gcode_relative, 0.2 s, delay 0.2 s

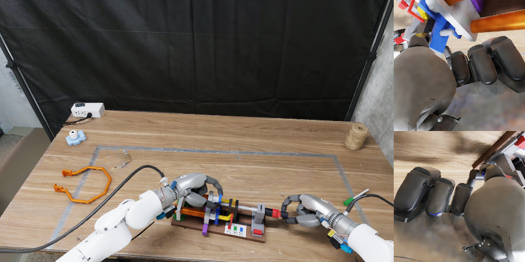R 420 -224 61, 9 49 -87, -98 17 -1, 15, tips -68 -151 228, -67 -173 228, -31 -138 134, -12 -143 127, 7 -146 125. L 434 -10 106, -12 -69 -71, 99 -17 0, 28, tips -52 153 219, -53 192 221, -18 147 127, 0 152 117, 17 159 112. Camera -65 50 836, 75 2 -66, 4 -100 1

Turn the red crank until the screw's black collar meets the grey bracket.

T1 G91 G1 X-5.6 Y1.0 Z-1.8 A0.0 B0.0 C0.0 S0.0
T2 G91 G1 X0.0 Y0.0 Z0.0 A0.0 B0.0 C0.0 S15.3
